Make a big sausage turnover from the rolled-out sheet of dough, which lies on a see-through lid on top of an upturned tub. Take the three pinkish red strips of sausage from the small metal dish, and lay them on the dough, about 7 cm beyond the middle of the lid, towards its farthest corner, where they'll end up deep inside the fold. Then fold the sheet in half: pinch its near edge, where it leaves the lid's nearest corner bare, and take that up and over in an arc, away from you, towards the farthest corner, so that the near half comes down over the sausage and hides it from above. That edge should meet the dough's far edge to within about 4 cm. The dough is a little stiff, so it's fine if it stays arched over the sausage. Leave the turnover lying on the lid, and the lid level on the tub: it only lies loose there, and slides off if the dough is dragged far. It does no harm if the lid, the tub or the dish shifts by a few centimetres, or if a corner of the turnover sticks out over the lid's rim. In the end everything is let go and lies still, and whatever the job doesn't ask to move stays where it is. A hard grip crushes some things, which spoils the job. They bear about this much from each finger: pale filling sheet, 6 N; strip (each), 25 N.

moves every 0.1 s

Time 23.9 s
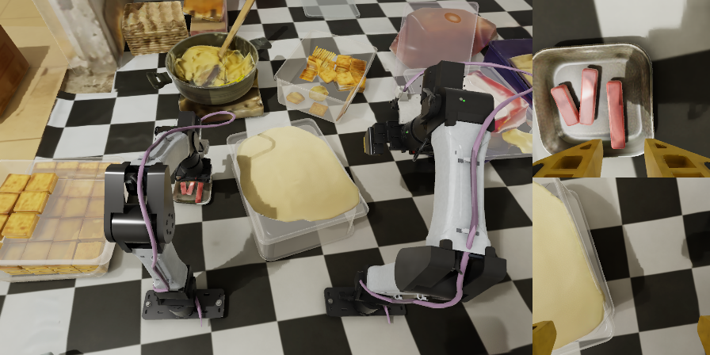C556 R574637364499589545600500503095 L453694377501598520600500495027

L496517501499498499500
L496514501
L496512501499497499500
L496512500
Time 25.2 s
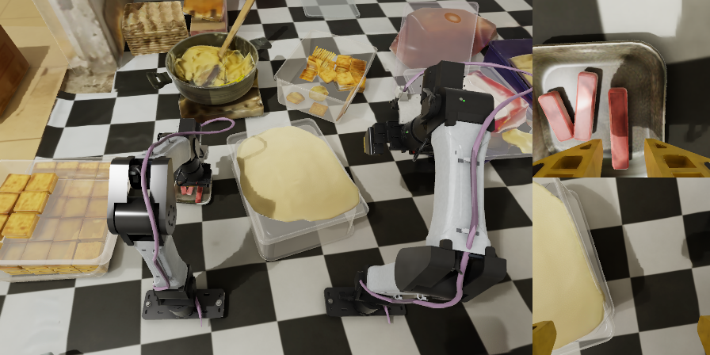C556 R574637364499589545600500503095 L452700378500598519600500497027

L499502498
hold
hold
hold
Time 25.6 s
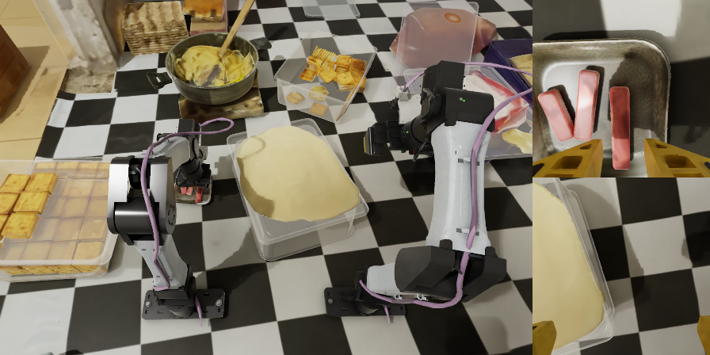C556 R574637364499589545600500503095 L452701377501598518600500498027

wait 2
L499507498
L499512497
L498515496
L498513499
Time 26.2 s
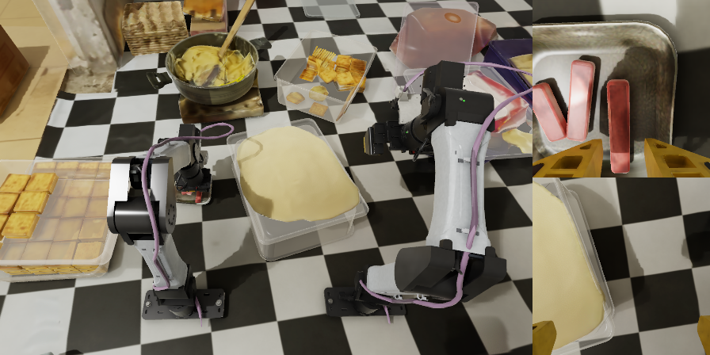C556 R574637364499589545600500503095 L452704375501599517600499499027

L498511502
L499509504
L500509504
L500509504
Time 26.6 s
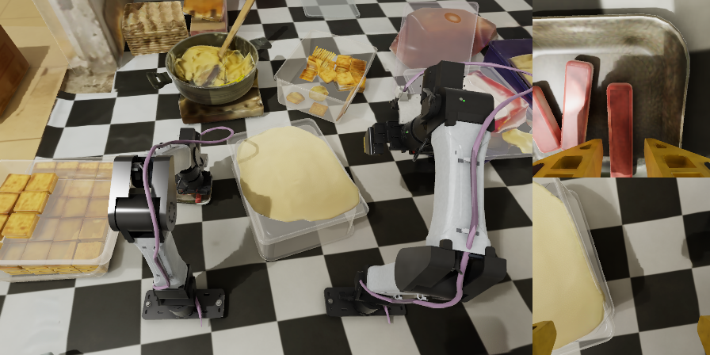C556 R574637364499589545600500503095 L451707375501598518600499499027

L500509503
L500507502
L499504502
L500502502
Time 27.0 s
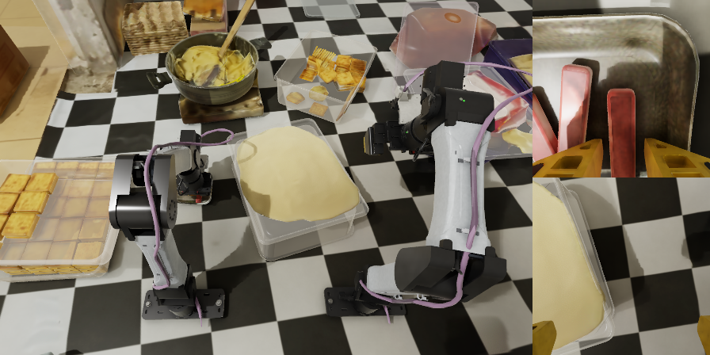C556 R574637364499589545600500503095 L451709376501598518600499499027

L500502501
hold
hold
hold
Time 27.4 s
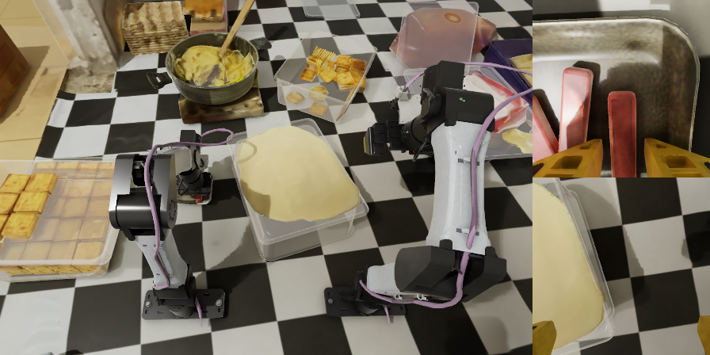C556 R574637364499589545600500503095 L451709376501598519600499499027

hold
L500501500500500500495
L500501500500500500495
L500501500500500500495
L500501499500500500495
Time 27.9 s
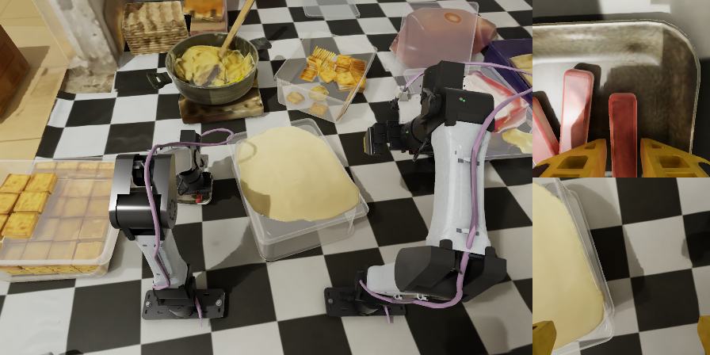C556 R574637364499589545600500503095 L451710376501598519600500499021

L500501499499500500495
L500501498499500500495
L500501498499500500495
L500501498499500500495
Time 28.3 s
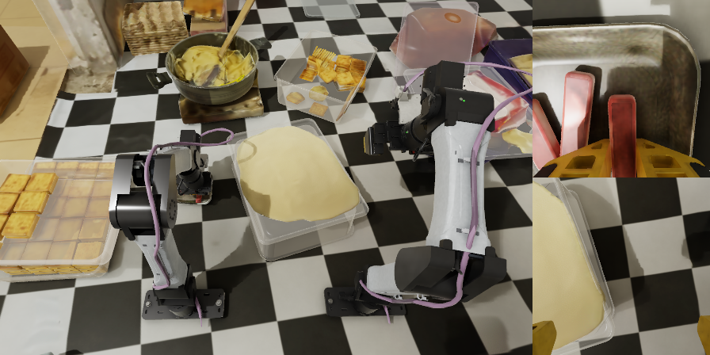C556 R574637364499589545600500503095 L451710377501598520600500499015

L500501498499500500495
L500501498499500500495
L500501498499500500495
L500478498499500500508
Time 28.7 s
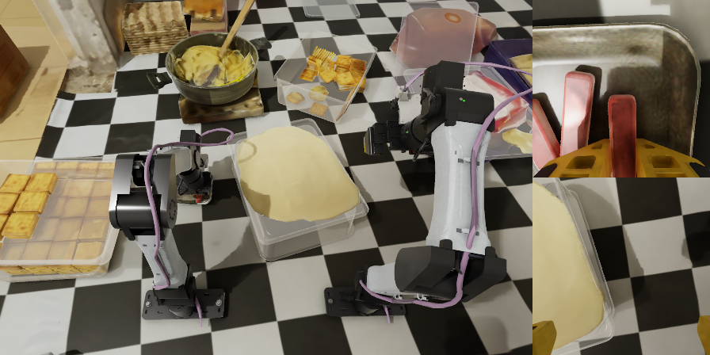C556 R574637364499589545600500503095 L451710376501598520600500499014

L500455498
L500456500
L500461505504500500500
L500473504505500500500
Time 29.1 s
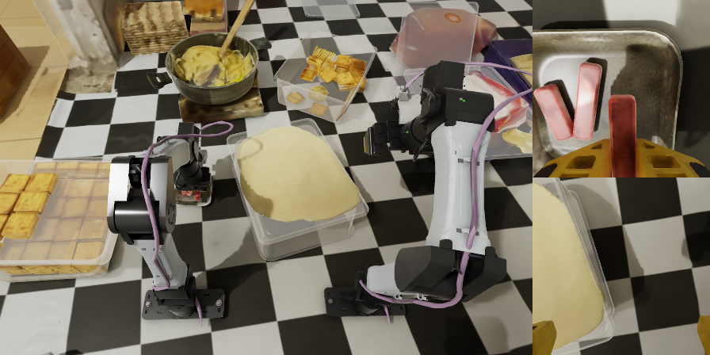C556 R574637364499589545600500503095 L451703375501599515600499499014

L500482503503500500500
L500483506505500500500
L500482509506500500500
L500483510506500500500
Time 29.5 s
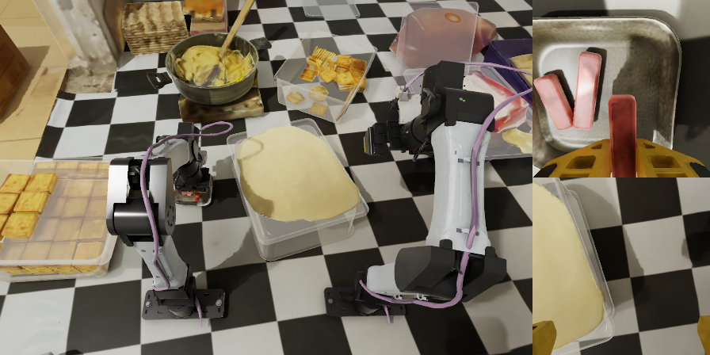C556 R574637364499589545600500503095 L451701374501599515600499499014

L500486510505500500500
L500492506503500500500
hold
hold
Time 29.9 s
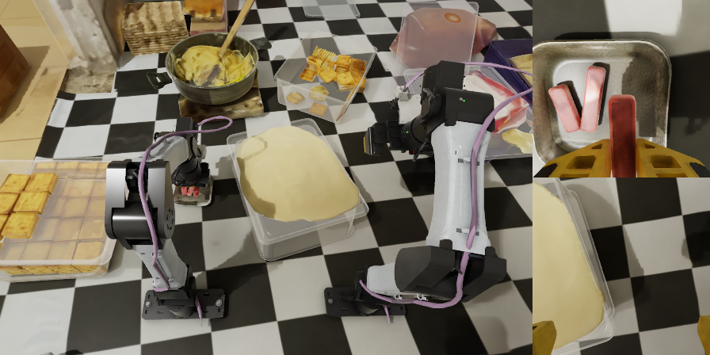C556 R574637364499589545600500503095 L451698376501598519600499499014

hold
L502478500501503500500
L503454500502506500500
L512435503504509500500
L520428504504510499500
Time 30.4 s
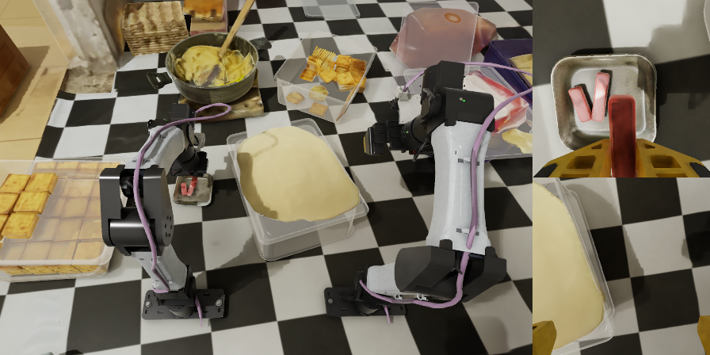C556 R574637364499589545600500503095 L452683379501597524600500495014

L534441501501511499500
L548455498497511499500
L550474497495510500500
L546488499495507500500
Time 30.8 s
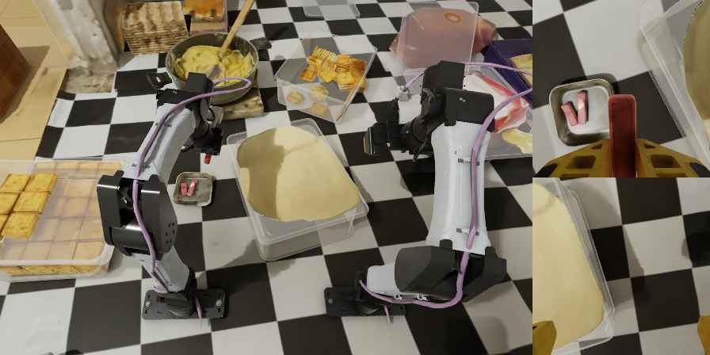C556 R574637364499589545600500503095 L467664382507595531598499481014

L540500502494504501500
L527506502494501502500
L529505506496501502500
L532504508498501501500
